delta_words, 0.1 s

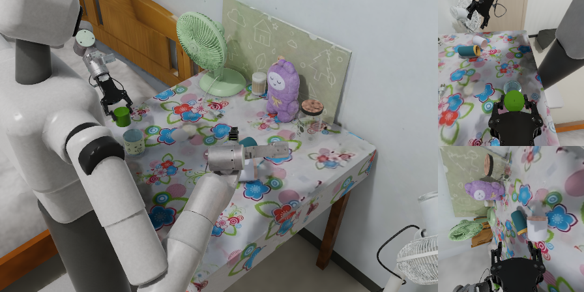R 50 845 923, 14 58 80, 5 80 -59, 69. L -317 866 1106, 48 64 -60, -78 0 -63, 51. Camera 1000, 0 68 74, 100 0 0

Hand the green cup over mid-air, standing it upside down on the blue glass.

R tipaway 0 open 1 L right 2 up 1 away 1 tipaway 0 close 41
